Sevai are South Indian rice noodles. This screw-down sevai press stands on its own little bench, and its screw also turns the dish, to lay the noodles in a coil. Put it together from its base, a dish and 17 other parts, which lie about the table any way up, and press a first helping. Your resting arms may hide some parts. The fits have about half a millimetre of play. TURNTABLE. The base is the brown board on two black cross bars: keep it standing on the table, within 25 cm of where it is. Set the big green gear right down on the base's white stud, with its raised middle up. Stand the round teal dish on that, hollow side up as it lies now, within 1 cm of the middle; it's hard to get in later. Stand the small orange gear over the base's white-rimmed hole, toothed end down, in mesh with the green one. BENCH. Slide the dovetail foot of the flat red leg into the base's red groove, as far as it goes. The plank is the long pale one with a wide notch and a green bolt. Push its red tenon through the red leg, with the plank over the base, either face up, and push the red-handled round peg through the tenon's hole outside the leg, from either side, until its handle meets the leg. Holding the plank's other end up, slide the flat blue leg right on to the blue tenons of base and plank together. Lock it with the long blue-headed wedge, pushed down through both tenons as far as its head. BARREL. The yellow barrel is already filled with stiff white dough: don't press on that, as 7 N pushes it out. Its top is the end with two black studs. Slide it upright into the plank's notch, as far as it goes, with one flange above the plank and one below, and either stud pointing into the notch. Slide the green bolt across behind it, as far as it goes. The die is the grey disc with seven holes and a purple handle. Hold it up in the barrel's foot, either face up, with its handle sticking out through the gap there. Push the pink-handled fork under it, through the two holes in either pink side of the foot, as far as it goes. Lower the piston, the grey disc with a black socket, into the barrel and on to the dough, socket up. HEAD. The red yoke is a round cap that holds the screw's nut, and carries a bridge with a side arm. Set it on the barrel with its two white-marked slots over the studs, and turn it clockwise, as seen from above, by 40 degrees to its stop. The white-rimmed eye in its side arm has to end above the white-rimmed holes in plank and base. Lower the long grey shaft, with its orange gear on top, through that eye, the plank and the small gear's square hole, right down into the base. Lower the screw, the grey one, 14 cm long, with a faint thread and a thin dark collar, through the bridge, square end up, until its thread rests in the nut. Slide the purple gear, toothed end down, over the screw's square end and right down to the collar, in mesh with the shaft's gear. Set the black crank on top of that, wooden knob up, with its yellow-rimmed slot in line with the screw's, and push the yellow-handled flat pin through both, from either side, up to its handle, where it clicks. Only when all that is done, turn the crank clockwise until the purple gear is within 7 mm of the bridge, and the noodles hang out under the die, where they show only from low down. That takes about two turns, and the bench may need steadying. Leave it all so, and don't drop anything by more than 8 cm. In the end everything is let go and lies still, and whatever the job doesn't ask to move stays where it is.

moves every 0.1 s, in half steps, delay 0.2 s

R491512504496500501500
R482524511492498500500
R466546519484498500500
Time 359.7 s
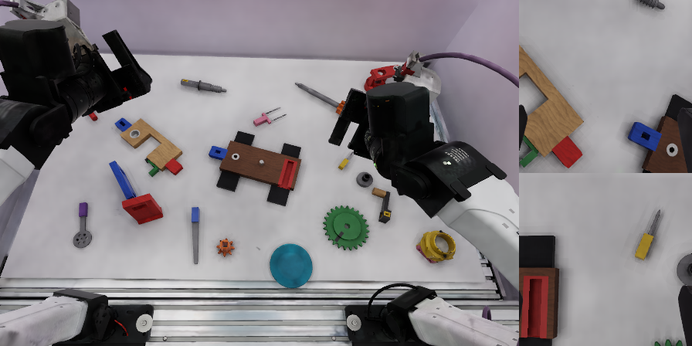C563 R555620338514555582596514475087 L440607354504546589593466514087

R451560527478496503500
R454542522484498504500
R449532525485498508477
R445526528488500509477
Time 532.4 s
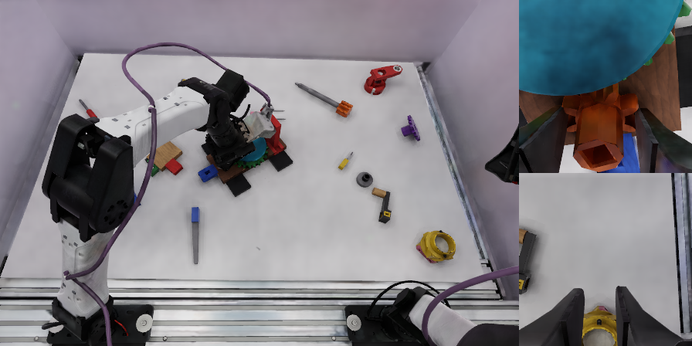C563 R614616319504571571600500494018 L484669346524597508539498408040

R484508504500496500540 L500500500500500500514
R469516508498494500540 L500500500500500500513
R446530513498488500535 L500500500500500500513
R428538518498486500508
R438532517500490498505
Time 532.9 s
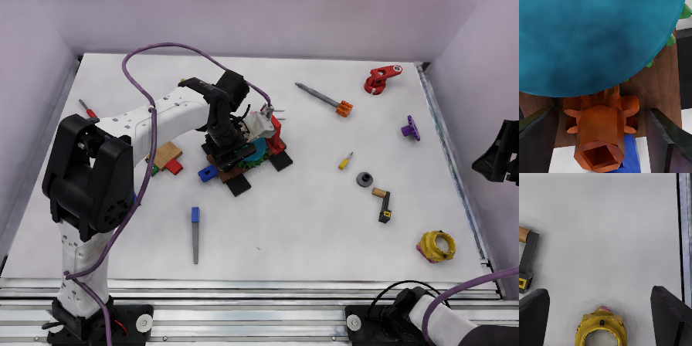C563 R612617320502571570600501496058 L484669346524597508539498408051

R441530519501490498500 L495486495
R444530522503492497500 L491476496
R436538524501490498500 L486466495
R430540525501490498500 L484454496
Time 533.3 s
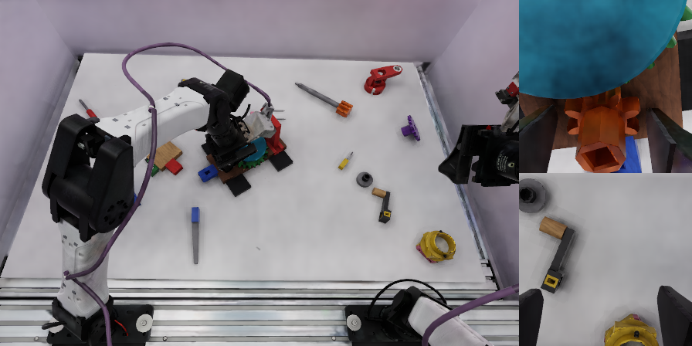C563 R600623322494572569600501507064 L484669346524597508539498408052

R431538527503490497500 L485444498
R433536529505492497500 L488432501504500499500
R435534528505492497500 L485428508506498499500
R433534531505492497500 L481426513508496498500
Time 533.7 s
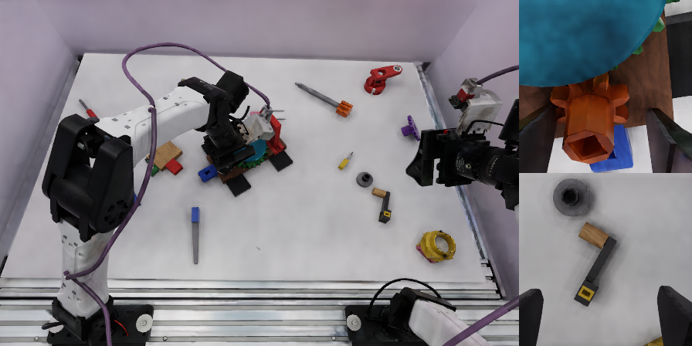C563 R587630325487574566598502517064 L483669344522597505539496408052

R434534533506492499500 L475426516508494498500
R432538533506492499500 L470428520508490498500
R432542533504492499500 L466430523508488498500
R432544533504492499500 L466434523508488498500
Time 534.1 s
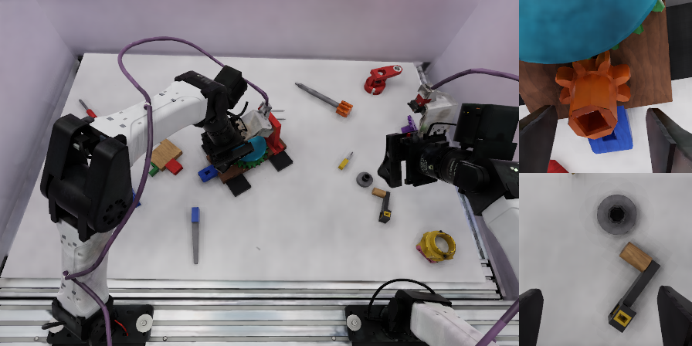C563 R574636328481573565596501527064 L482666344522598504540495409052

R428542534506492499500 L465436523508486498500
R429542536506492499500 L463436524508484498500
R429542536506492499500 L463438524508482500500
R427540537506492501500 L453434526506476501500
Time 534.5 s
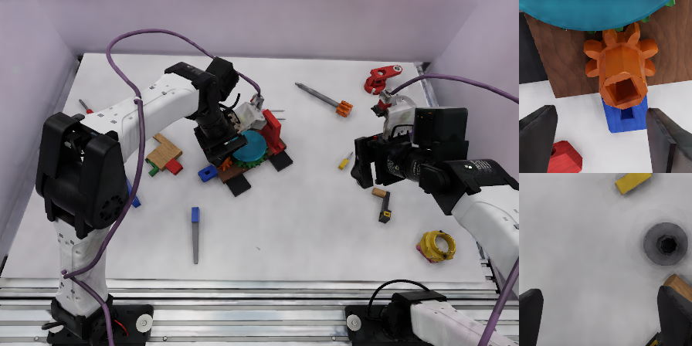C563 R562642331474574562593502536064 L478663346521598504544495410052

R426542535506492501500 L446434530506470501500
R426540535508492500500 L440434531505466503500
R424540535509490502500 L432438531503462503482
R424540533509490502500 L429442528501460506482
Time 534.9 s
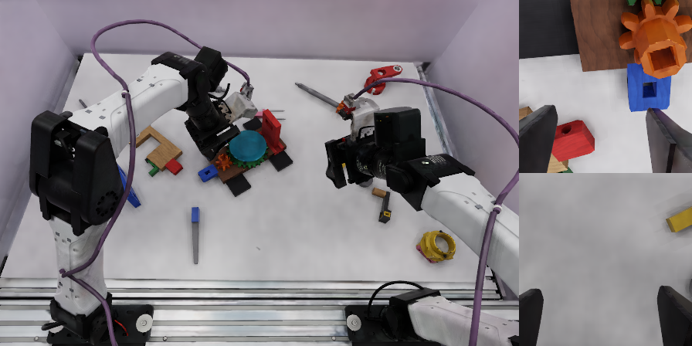C563 R549649334469574560589502545064 L473659350521597506551494414052

R424540533509490502500 L430450525499458506486
R422540534509490502500 L427458522498456509500
R420538536509490502500 L427464520496454509500
R427528539509492504500 L432474517496456509500
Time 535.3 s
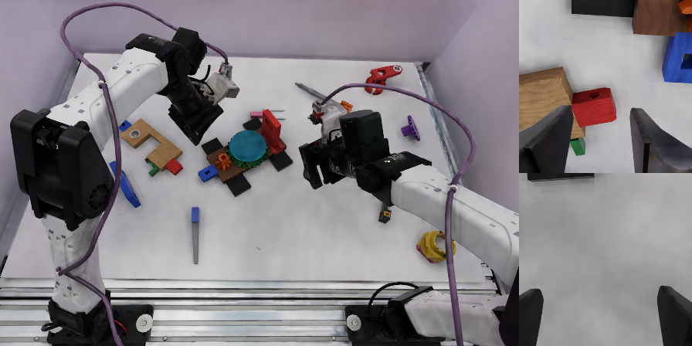C563 R537657337464574557585502553064 L464653355520597511565495424034

R440522550512498505500 L428478516494450510500
R450516564514502507500 L424478517494446510500
R467502558514504507500 L420476520494440510500
R478492545514504505500 L418476520496438509500
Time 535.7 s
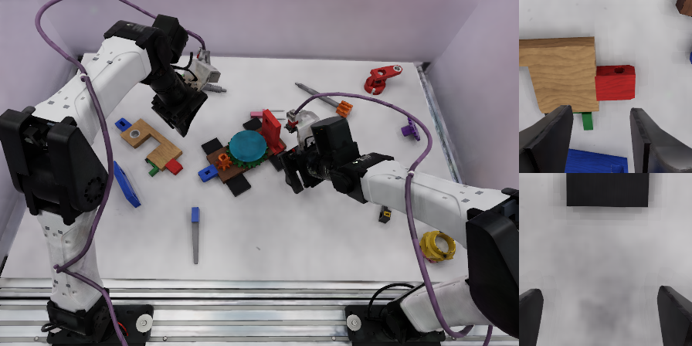C563 R528666339460575552581502558064 L456650358517598513578495438034

R485480531513504503500 L423480515494436510500
R486476526511504503500 L428484509494436508500
R487478524511504503500 L436486510496436507500
R489480521509504504500 L438488507496436507500
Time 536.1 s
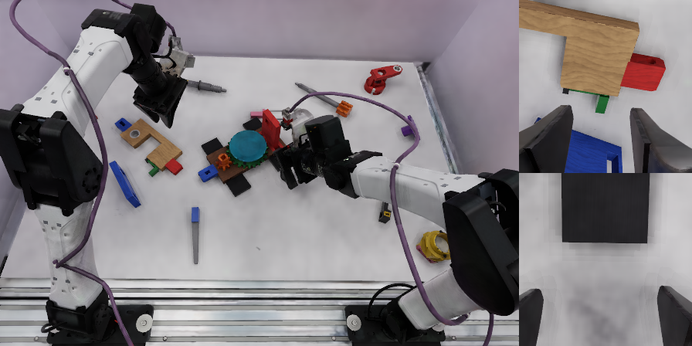C563 R526668342460574554582502558064 L446648362511598516592496461034

R492484516509504502500 L442490506498434509500
R495490512 L446492507500434508500
R498496507 L450496506500434508500
L454498507500434508500
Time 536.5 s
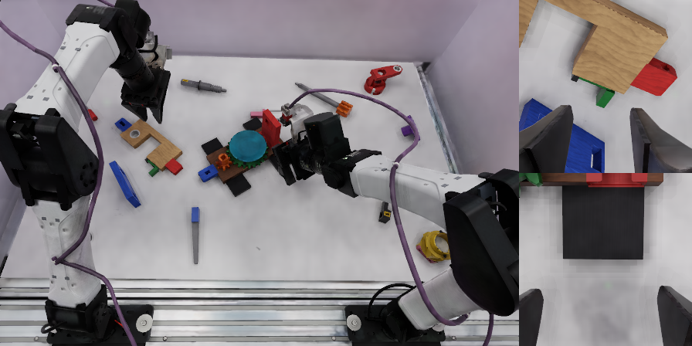C563 R525666344460572557582501557064 L440647363506599516599496487034

L458502506502434510500
R501504498 L461506508502432510500
R501504498 L465512509502432510500
R501504498 L467514508504432509500
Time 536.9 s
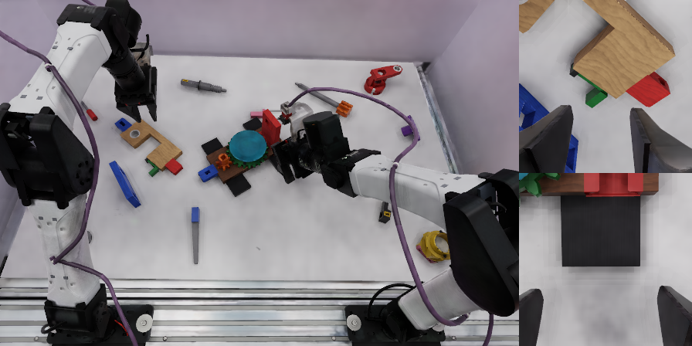C563 R524665345460571559583500556064 L436648364501599516599497514034

R501504498 L471520509506432509500
R501504498 L476524510506432509500
R501504498 L481520513509432510500
R501504498 L486514518513432511500
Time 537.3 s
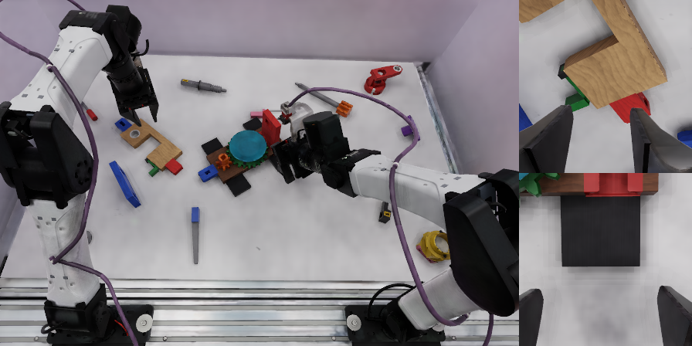C563 R524665345460571559583500556064 L435652364495599515592499540034

R501504498 L494522518513434511500
L500524516511440512500
L504518516511450512500
L500514516511466512500
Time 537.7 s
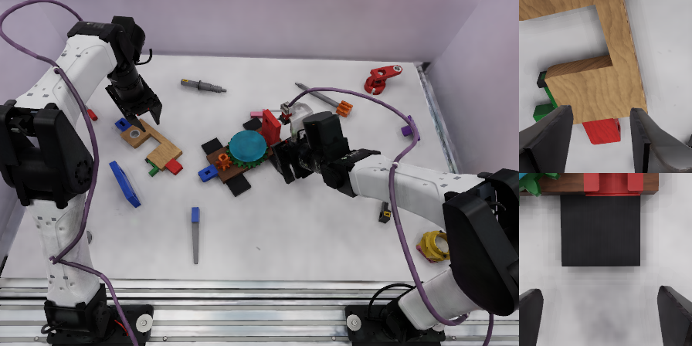C563 R524665345460571558583500556064 L434657365489599514576499564034

L493520512507476511500
L483520508504484509500
L480518509504488509500
L478520510502490510500
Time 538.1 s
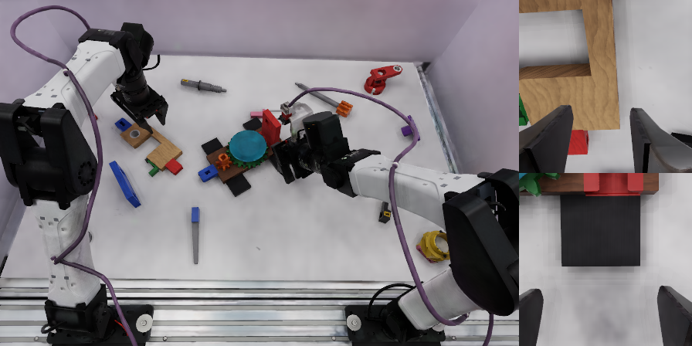C563 R524665345460571558583500556064 L437660366487598515567498575034

L477520508503492512500
L475520508503492512500
L477516506500492510500
L477508506500492510500
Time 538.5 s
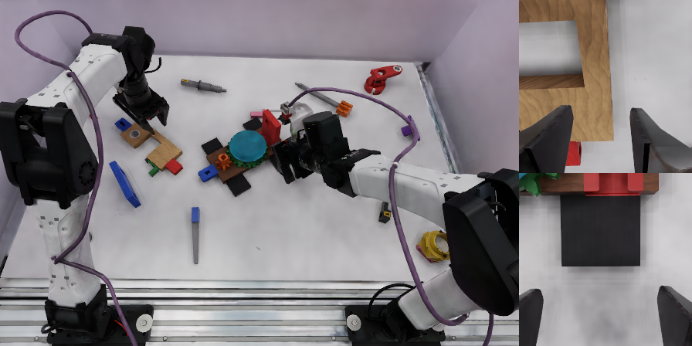C563 R524665345460571558583500556064 L437663367487598516566497575034

L479502505502492510500
L479498505502494510500
L479496505502494510500
L478496503502494510500
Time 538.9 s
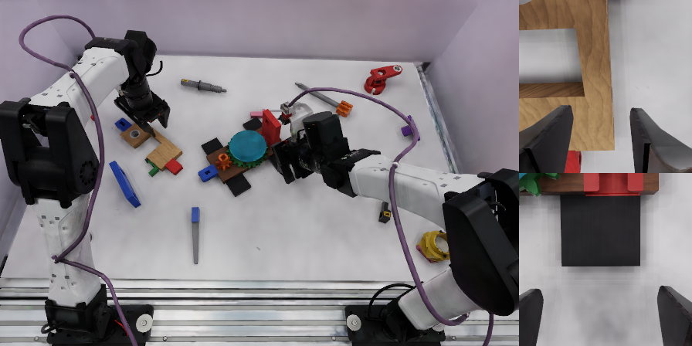C563 R524665345460571558583500556064 L437665367486598515565497576034

L482496502502494510500
L488498501502496508500
L492498500
L496498499
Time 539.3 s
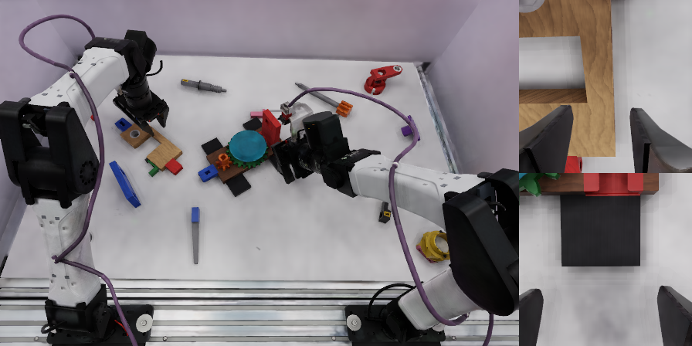C563 R524665345460571558583500556064 L435665367483597516564499576034

hold
hold
hold
hold
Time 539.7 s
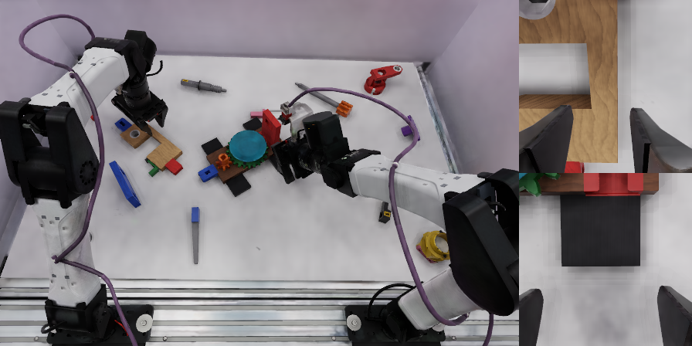C563 R524665345460571558583500556064 L434665368481597516564500577034

L502496500
L502494501
L502494501
L502494501
L500494502
R495508505 L500494502
R491516513 L500494502
R487522522 L502494501
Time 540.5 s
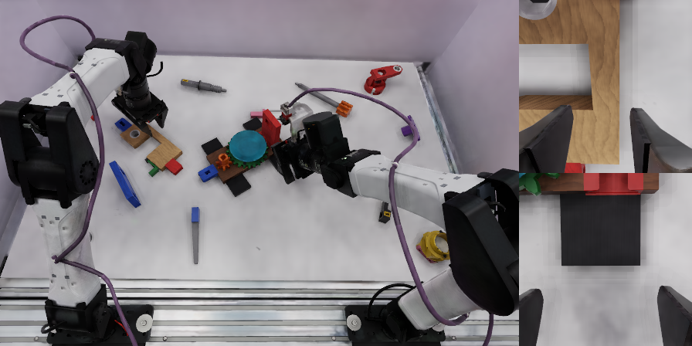C563 R525665345460571558583500556064 L434665367481597516564500577034

R482518527 L502494501
R478504534505498505500 L502494501
R474488537510498506500 L500494502
R475482539510498508500 L500496502
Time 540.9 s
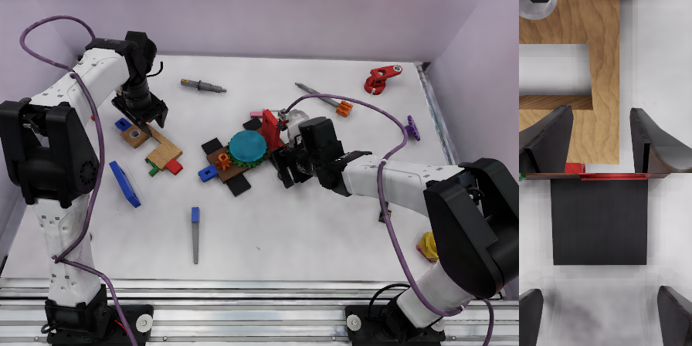C563 R525673345462575555583501556064 L434665367481597516564500577034

R478486534510500506500 L500496502
R477490532507500504500 L502496501
R479494530507500504500 L502496501
R480496528 L502496501
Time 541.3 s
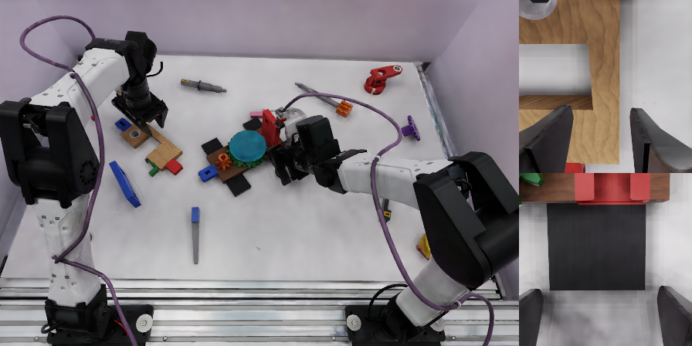C563 R523673348461573556583500556064 L434665367481597516564500577034

R484498520 L500496500
R487498515
R488498511
R490498509
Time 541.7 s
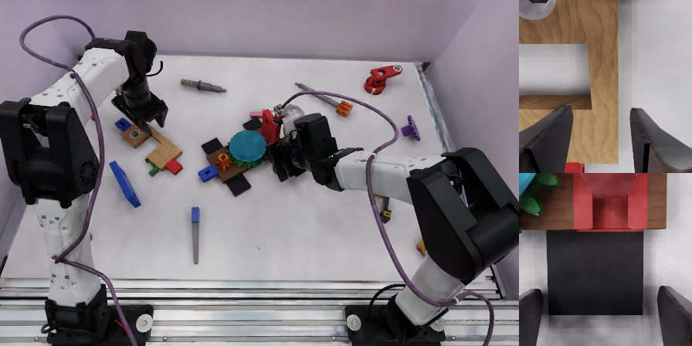C563 R522673350460571558583500556064 L434665367481597516564500577034

R490498509
R491498506
R491498506
R494498501
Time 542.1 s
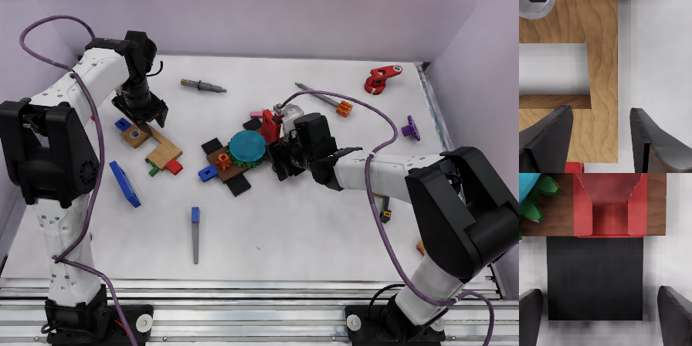C563 R521673351460571558583500556064 L434665367481597516564500577034

R496498499
hold
hold
hold
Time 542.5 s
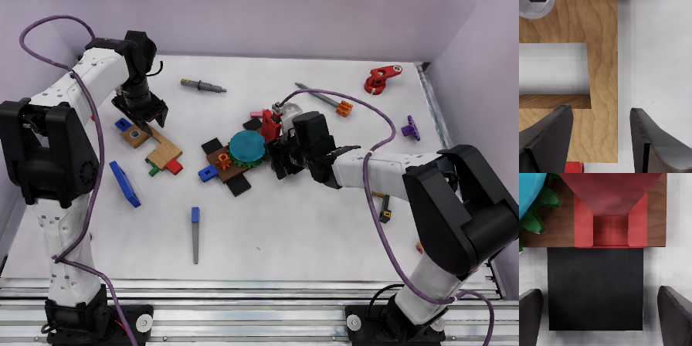C563 R521673352460571558583500556064 L435665367481597516564500577034

hold
hold
hold
R501498498498500500460
R502498500498500500460
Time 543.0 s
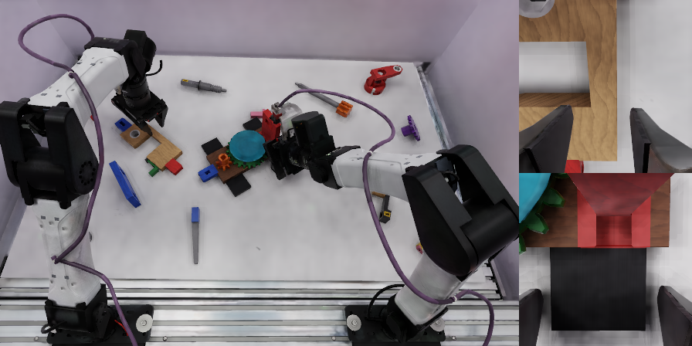C563 R520673352460571558582500557064 L435664368481597516564499577034

R501500498498500500460
R502500500500500498460
R502500500500500498460
R502500500500500498460
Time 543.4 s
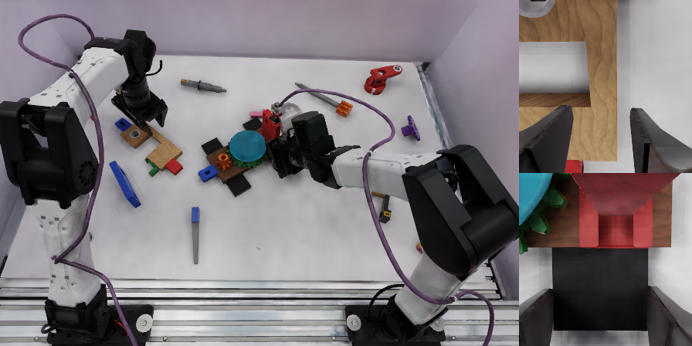C563 R520673352460571558582501557050 L435664368481597516564499577034

R503498489500504500490
R505496478502510500490
R506496466500516500490
R507496453500522500490
R507498447500524500490
R509498446500524500490
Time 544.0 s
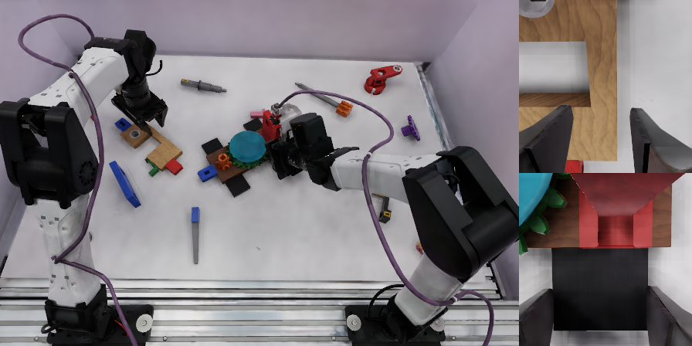C563 R520673350462571559584500554050 L435664368481597516564499577034

R512498448500524502490
R510496448500524502490
R510498458500518502490
R509496461500516502490
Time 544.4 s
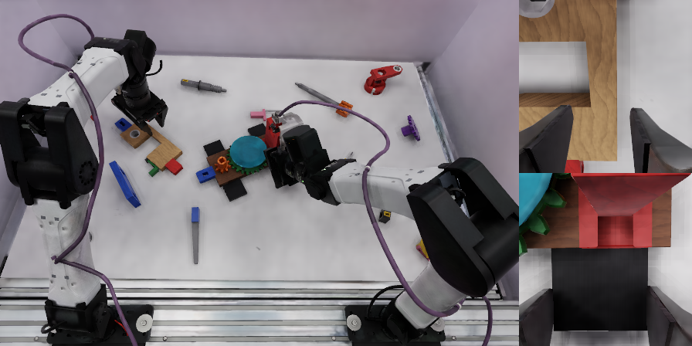C563 R520673344469571563590500544050 L435664368481597516564499577034

R508496465500514502490
R509496463500516502490
R509496469500512502490
R509498471499512502490
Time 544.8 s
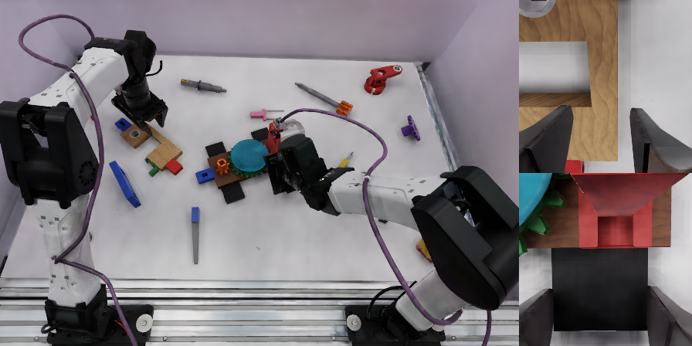C563 R520673340474571565593500538050 L434664367481597516564499577034

R509500471499510502490
R509500469499512502490
R508500467500512502490
R509502469499512502490
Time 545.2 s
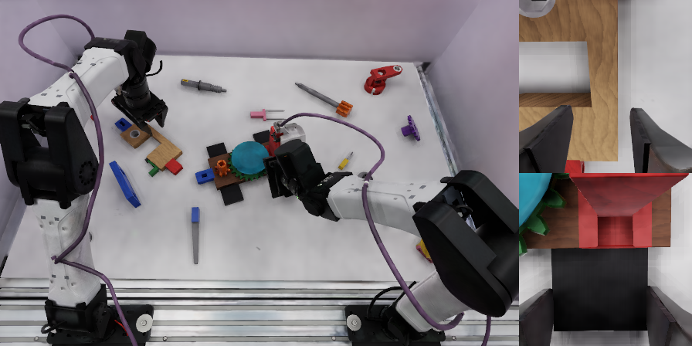C563 R520673337476571566594500534050 L434664367481597516564499577034

R510502475499508502490
R509502479
R510500481
R510502481
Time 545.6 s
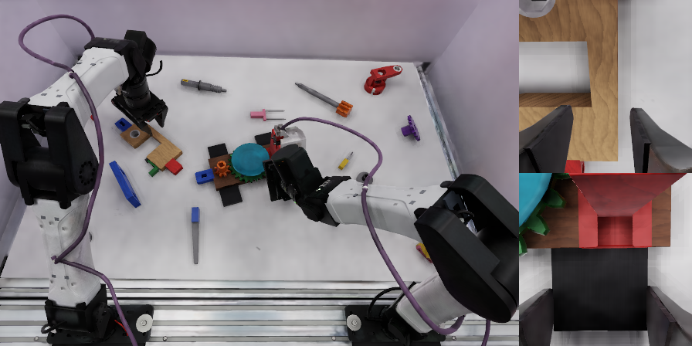C563 R520673335479571567595500530050 L434664367481597516564499577034

R510500483
R509502485
R506502490
R503500495
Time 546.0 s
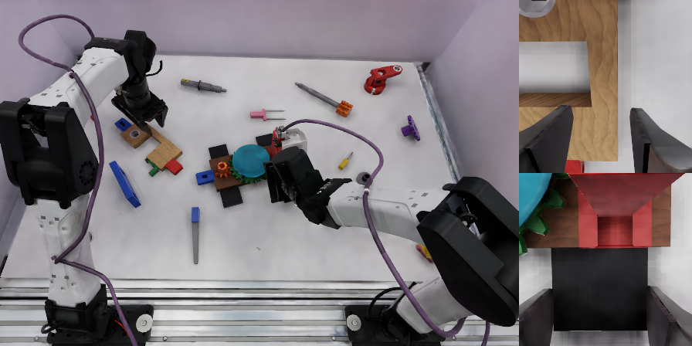C563 R520673334479571567596500529050 L434664367481597516564499577034

hold
hold
hold
hold
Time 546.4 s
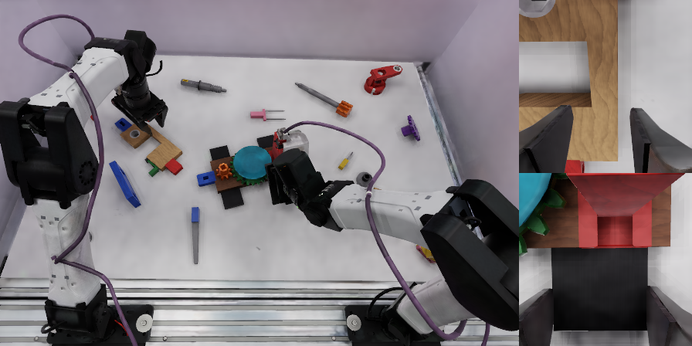C563 R521673333479571567596500529050 L434664367481597516564499577034

R500500500500500500490
R500500500500500500514
R500500500500500500513
R500500500500500500512
R501500504
R498500509503496497500
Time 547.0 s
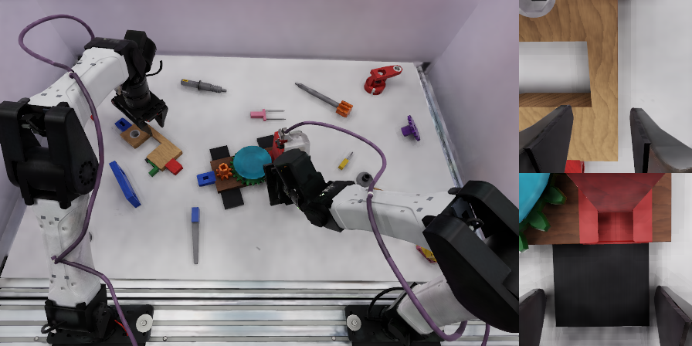C563 R521673332479572567596502528061 L434664367481597516564499577034

R498500509503496497500
R498500509503496497500
R500494502503496497500
R503486495
R506474482
R509462471
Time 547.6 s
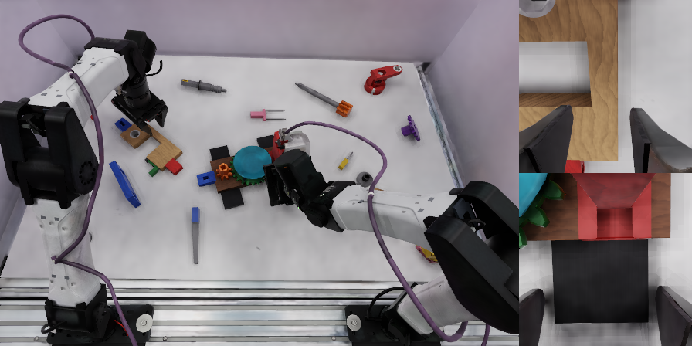C563 R521673332479572566596502528062 L434664367481597516564499577034

R508454465
R508452467
R509470477
R511488487
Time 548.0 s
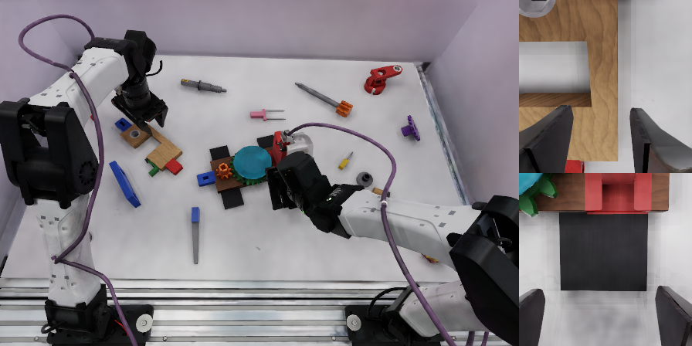C563 R522668328477571566595502531062 L434664367481597516564499577034

R511498495501506496500
R510500500501506496500
R507498502503506497500
R505496503504506499500
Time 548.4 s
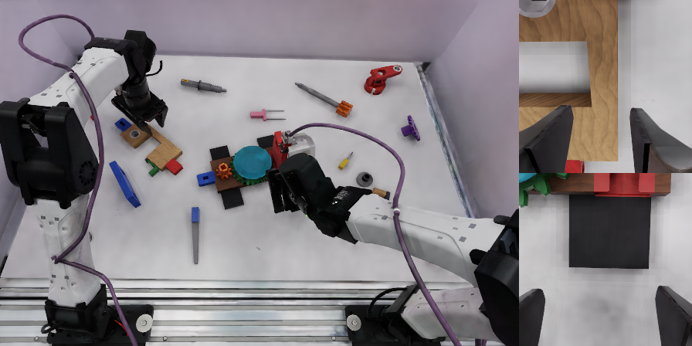C563 R522666326477572566595502532062 L434664367481597516564499577034

R503496503504506499500
R503496503
R501496504
hold
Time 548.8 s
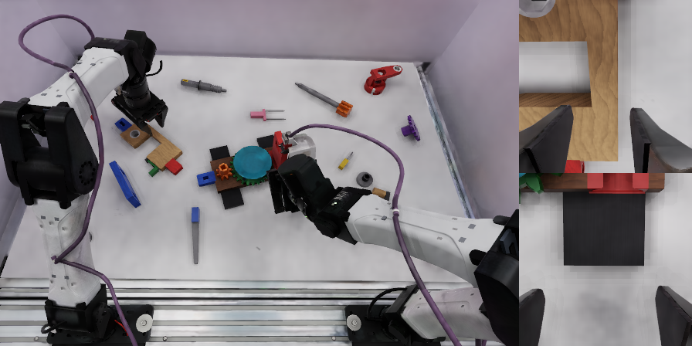C563 R523666325479572566595500530062 L434664367481597516564499577034

hold
hold
hold
L499510502
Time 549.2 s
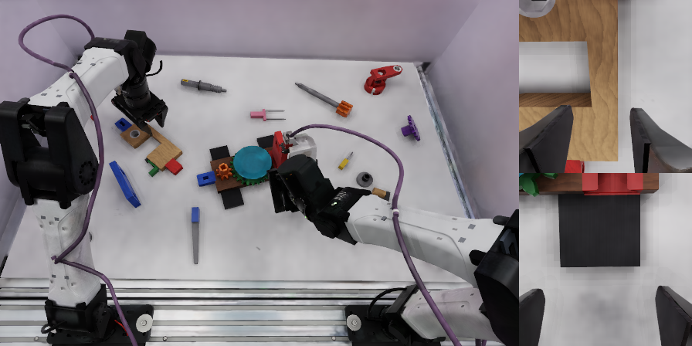C563 R523666326480571567596500529062 L434664367481597516564500577034

L495522505
L492532508
L491538513
L491540515
L493538514
L497540511
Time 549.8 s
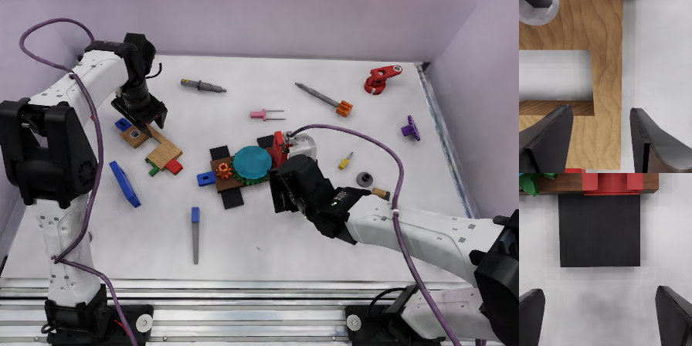C563 R523666326480571567596500529062 L434666367481597516563499578034

L496542509
L496548507
L495550505
L495550505
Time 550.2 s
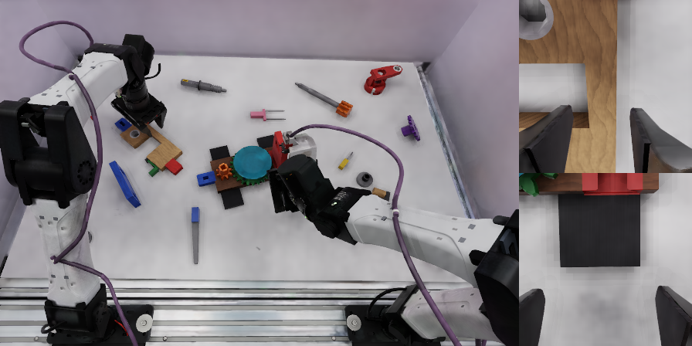C563 R523666326480571567596500529062 L433668369481597518563498578034

L497544505
L499538504
L499534502
L499532502
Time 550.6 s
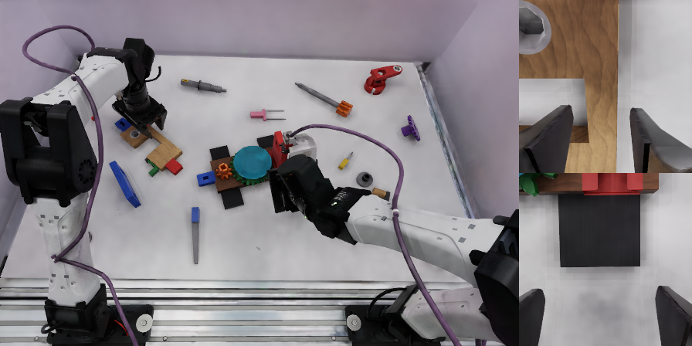C563 R523666326480571567596500529062 L432670369481597518563498578034

L498532500
L498532500
L498528500
L500520500
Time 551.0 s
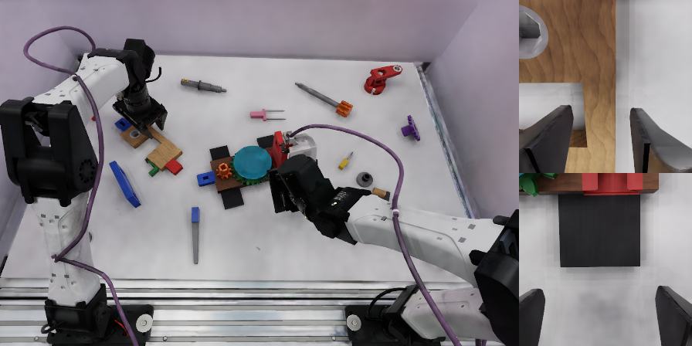C563 R523666326480571567596500529062 L432671369481597518563498578034

L500506500
hold
L502496501
L502496500
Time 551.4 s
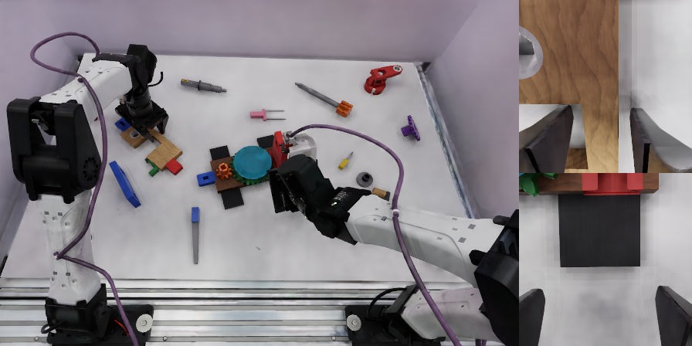C563 R523666326480571567596500529062 L432675369481597516564500577034

L500496500
L502496500
L500496500
L500496500
L500496500
L500496500
L500496500500498500467
L500496500500498500467
L500496500500498500478
L500496500500498500484
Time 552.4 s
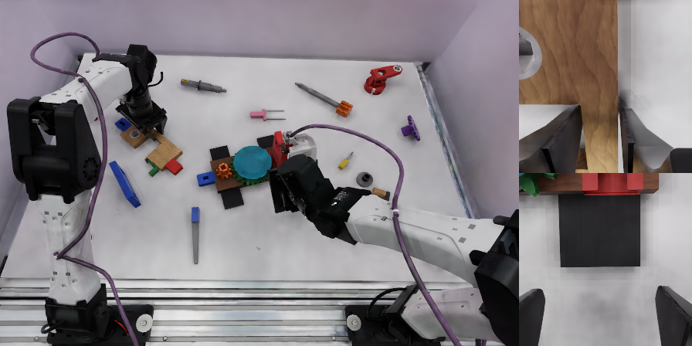C563 R523666326480571567596500529062 L432675369481597516564500577020

L500496500500498500483
L500496500500500500483
L500486500
L500476500
L500464500
L500452502
L502456508
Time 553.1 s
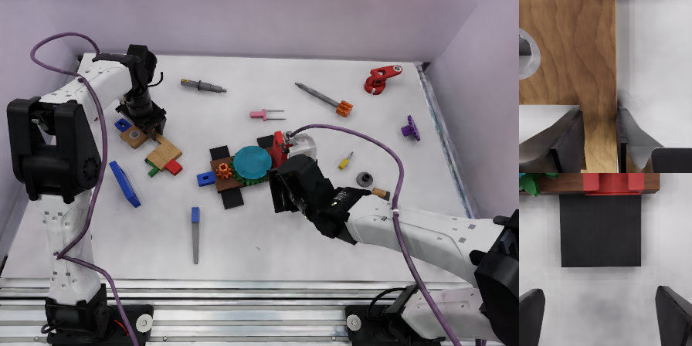C563 R523666326480571567596500529062 L432675368481597515564501577018

L502464508
L501474506
L501478506
L502478508
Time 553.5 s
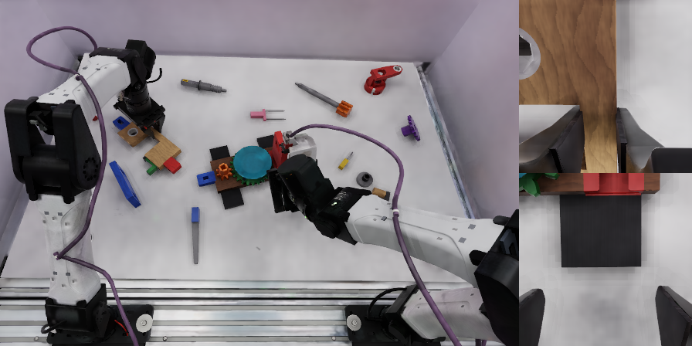C563 R523666326480571567596500529062 L432672368481597514564501577018

L500476510
L500478510
L500480510
L501486506
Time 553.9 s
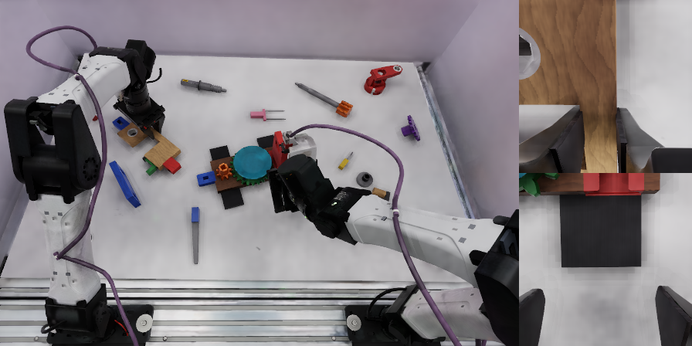C563 R523666326480571567596500529062 L432671368481597514564502577018

L500488502
L500490502
L500490502
L500492502
L500496502
